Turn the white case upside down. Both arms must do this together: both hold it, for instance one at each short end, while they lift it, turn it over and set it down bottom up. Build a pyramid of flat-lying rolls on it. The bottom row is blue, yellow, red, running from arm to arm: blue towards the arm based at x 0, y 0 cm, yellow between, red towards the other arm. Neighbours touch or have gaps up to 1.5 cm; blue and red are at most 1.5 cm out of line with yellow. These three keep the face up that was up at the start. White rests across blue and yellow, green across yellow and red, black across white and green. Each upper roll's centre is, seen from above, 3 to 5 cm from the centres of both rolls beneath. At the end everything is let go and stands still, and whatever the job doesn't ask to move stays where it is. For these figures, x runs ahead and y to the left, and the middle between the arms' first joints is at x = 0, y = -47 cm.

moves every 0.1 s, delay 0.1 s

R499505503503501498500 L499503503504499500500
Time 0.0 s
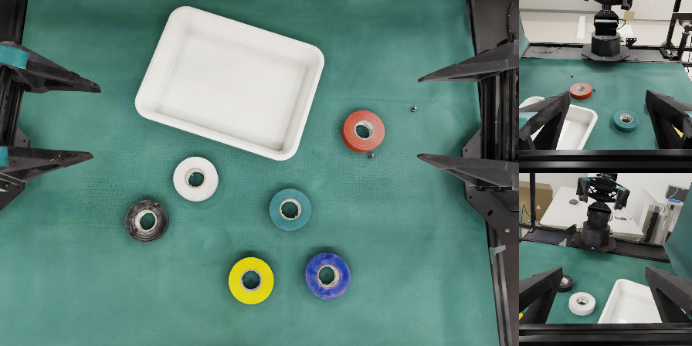C578 R546589284400498502503482598070 L462594285600507497497494400070

R498510506507503496500 L499505506508499499500
R496517510511504492500 L497508513513497499500
R495523512513505489500 L497511518517495500500
R494527514514504486500 L496514520520495501500
R494527515514504485500 L496515520521495501500
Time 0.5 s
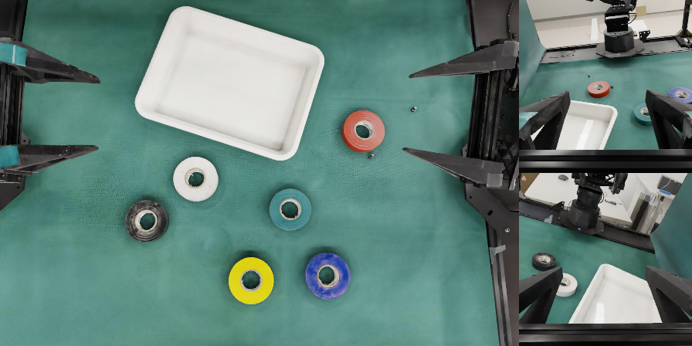C578 R545595288401508507504465594070 L461598289600507501500512401070

R493527516514504484500 L496516521522495502500
R493524516514503484500 L496517521521495504500
R492522515513502484500 L496519522521495505500
R492521515513501484500 L495519523521495506500
R492521515513500484489 L495519523521495507500
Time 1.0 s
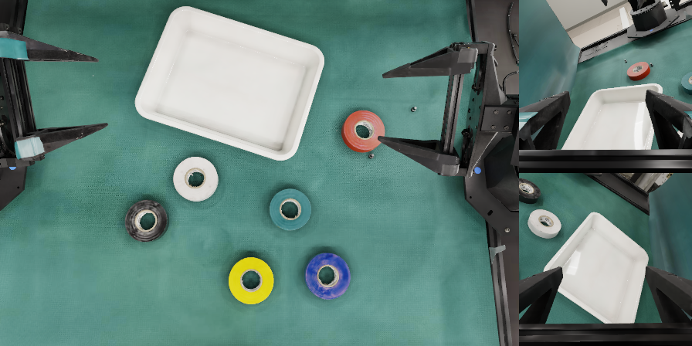C578 R543610294407533515494444583070 L459605298599509511505545411070

R491521515513499483489 L495520524520496508500
R491522515512498483485 L495521523519497509495
R491522515512497482490 L495521525519497510495
R491522515512496482485 L495523525518498512490
R490520515511495483490 L494524525518498513493
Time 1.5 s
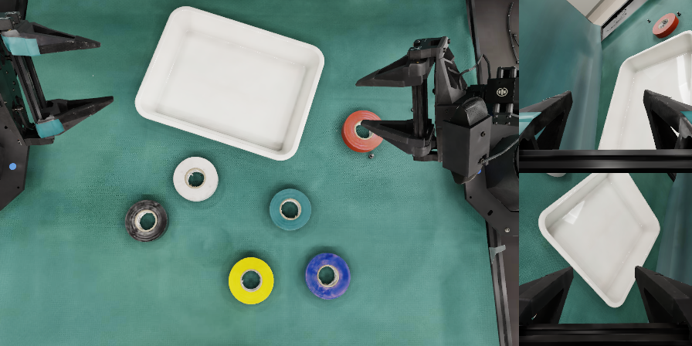C578 R541623301419556519471435570049 L457613308597517520501572431064

R490521515510494483488 L494524527517500514488
R490521515509493483493 L494525527515501515490
R490521514507492483494 L495525529514503515485
R490521513506492483500 L496523529513504515490
R489520512505490484500 L497523529511507516488
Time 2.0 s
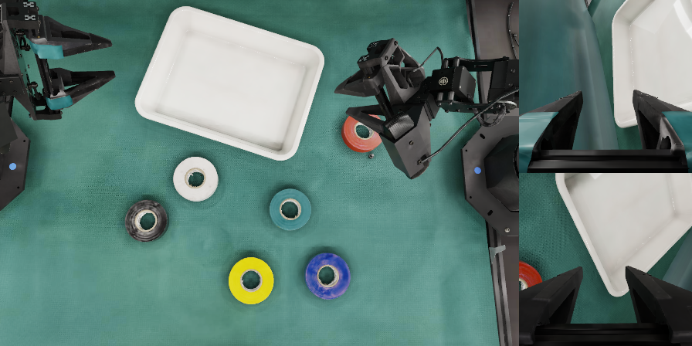C578 R538636307437575520443438554033 L455626319591534524480586453044

R489520511505489484500 L497523529510509516492
R489519510504488485500 L498523529508512515492
R488518509504487486500 L499523527507514514500
R489514507503487488500 L500522524506516512500
R490510505502488490500 L501521522506517511500
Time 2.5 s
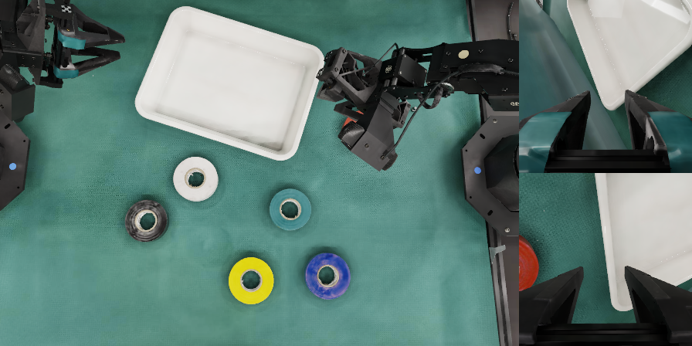C578 R535649311457589515418454535033 L454638330584553513452583472031

R493502502501493495500 L501519519505518509500
R494495502 L502516516504518508500
R495492501 L502509511503512505500
R495492501 L503507509503511504500
R496492501 L504507508504512503500
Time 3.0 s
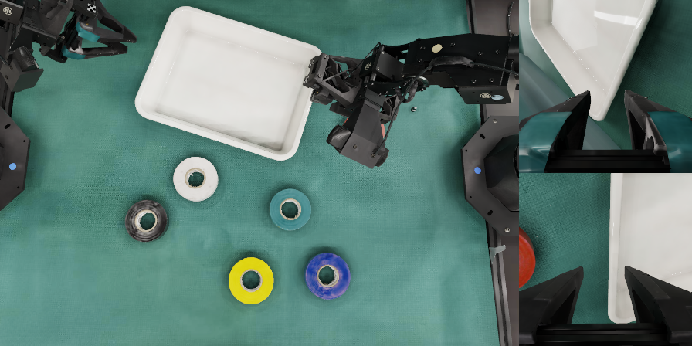C578 R533652312463592513412461528033 L454646335577564496436577492031

R496492501 L503506508504512503500
R496492501 L504504506503511502500
R498493501 L504504505503512502500
R499496500 L504504504504513502500
R499497500 L504501503503508501500
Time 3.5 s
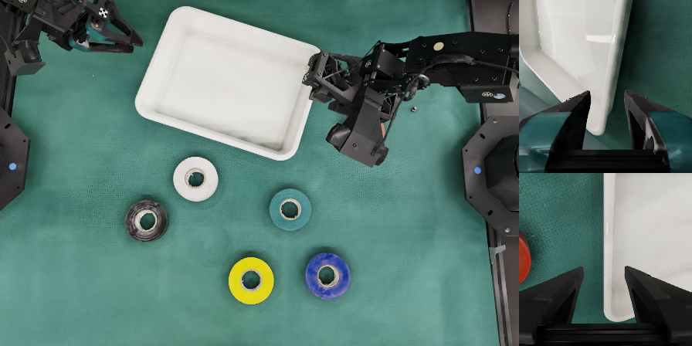C578 R533651312462592513413460528033 L455651336571568483432573509031

L504499502504509501500
L505500500505512502500
L505499501503509501500
L504497501502503500500
L503496501
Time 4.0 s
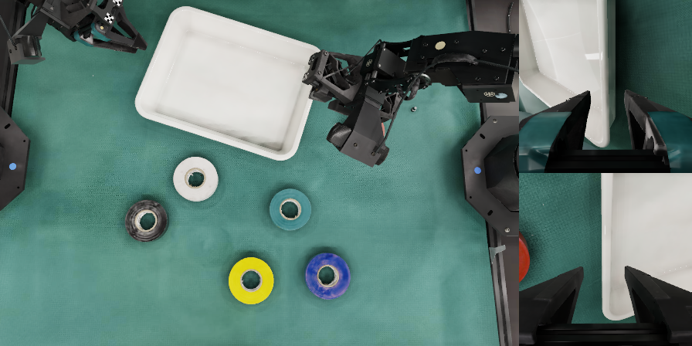C578 R533650312462591513413459528033 L456653336566571476432570522031

L503495502
L502495502
L502495502
L502495502
L502496502
L501496501
L501498500
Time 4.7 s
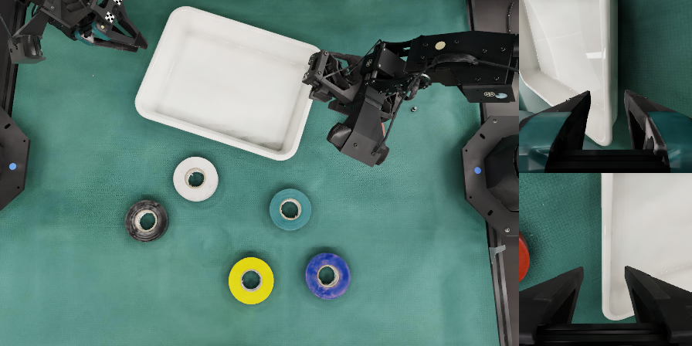C578 R533650312462591513413459528033 L456652337566571477433570523031

hold
hold
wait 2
R496508500 L503505499499501500500
R492515499500502500500 L507510499499502500500
R490520500 L511515497
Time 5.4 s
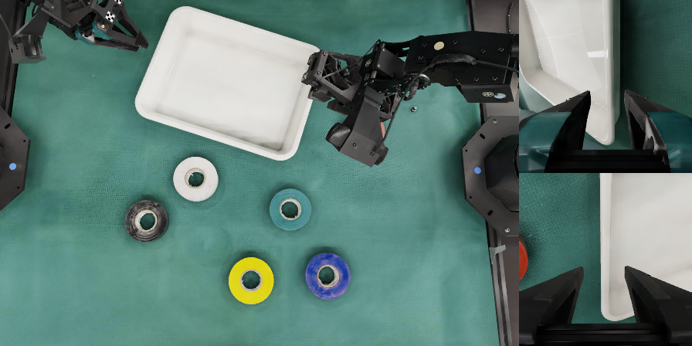C578 R532651313461591514413459528033 L457652337567571477433571523031

R490520500 L513517496
R492518499 L512515496
R493516498 L510514497
R495512497 L506510498
R497508497 L504507499
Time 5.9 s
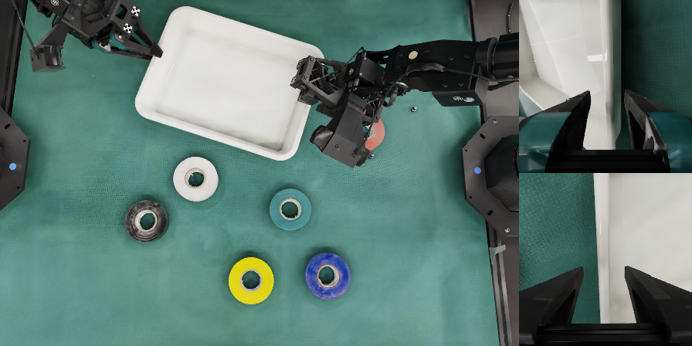C578 R529658314461591514414459530033 L462657335567571476433571523031

R498504497 L502504500
R499503496 L500504499
R499503496500499499494 L500504499500501500494
R499503496500499499494 L500504499500501500494
R499503496500499499471 L500504499500501501471
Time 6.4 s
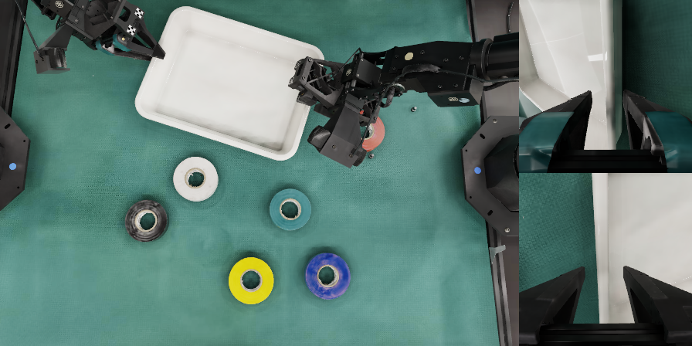C578 R528659314461591514414459530029 L463658335567571476433571524027

R499502497500499500473 L500502500500500501474
R500496498500499500487 L500496500500500500488
R500490499500500501493 L500490499499500499492
R499481499501500502493 L500480500499500498492
R499473500501500504493 L501472501500500497492
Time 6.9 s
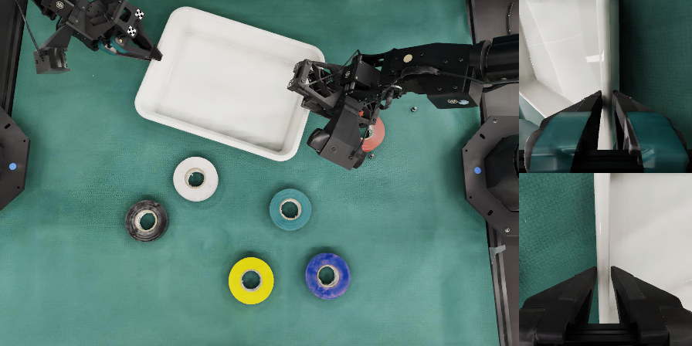C578 R528658313462591514413459529008 L463657335566571475433571523008

R499469501501500504493 L501467501500500496492
R499468502501500504493 L500466501500500495492
R498477502501500503493 L500476502500500496492
R498487502 L500486502
R498493502 L500492502
